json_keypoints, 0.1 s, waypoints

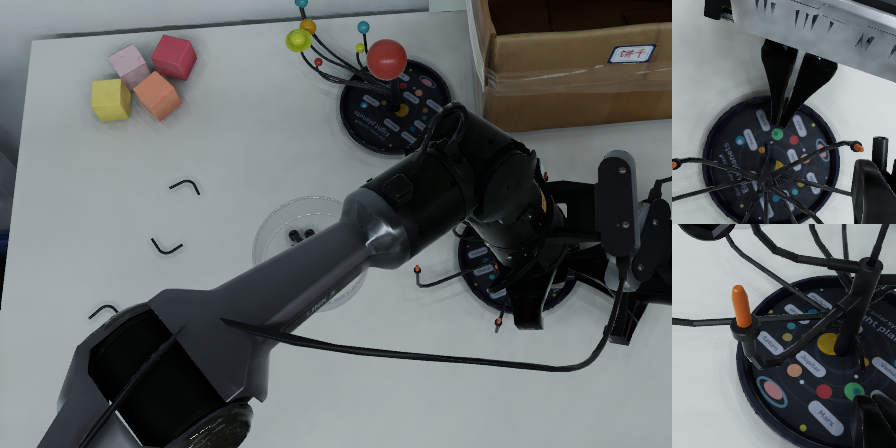R 355 -159 16, 31 79 -52, 93 -36 0, 0. L 309 -126 122, 0 -32 -95, -100 7 -2, 9. Camera 20 -23 884, 40 11 -91, 2 -99 -11
{"right": {"points": [318.2, -254.4, 79.3, 345.9, -155.4, 16.5, 364.5, -162.7, 16.5]}, "left": {"points": [309.5, -87.1, 235.5, 294.2, -124.7, 121.6, 323.6, -126.7, 122.1]}}

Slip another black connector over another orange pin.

{"right": {"points": [315.6, -255.6, 76.6, 342.9, -158.0, 11.5, 361.5, -165.3, 11.4]}, "left": {"points": [308.0, -88.9, 236.4, 298.9, -126.2, 122.3, 318.9, -127.4, 122.9]}}
